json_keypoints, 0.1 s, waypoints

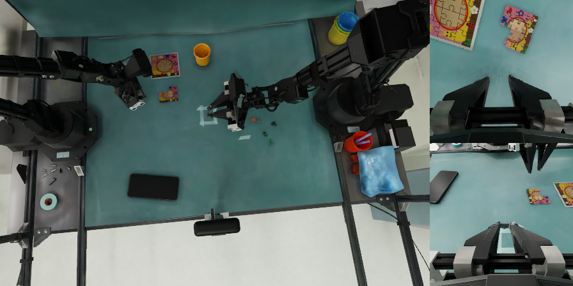R 4 -16 75, 1 89 -45, 100 -3 -2, 14. L 111 216 39, 11 -29 -95, -94 -35 0, 30. Camera -271 -8 861, 21 -1 -98, -10 -100 -1
{"right": {"points": [2.1, -123.0, 129.3, -13.2, -15.4, 75.7, 20.6, -16.3, 74.9]}, "left": {"points": [98.1, 250.8, 153.6, 87.6, 207.5, 39.4, 134.2, 224.8, 39.4]}}

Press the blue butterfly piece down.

{"right": {"points": [12.4, -115.8, 80.4, 2.1, -4.7, 34.0, 31.8, -6.0, 33.8]}, "left": {"points": [98.0, 251.6, 154.1, 86.8, 207.8, 40.1, 134.7, 225.5, 40.0]}}
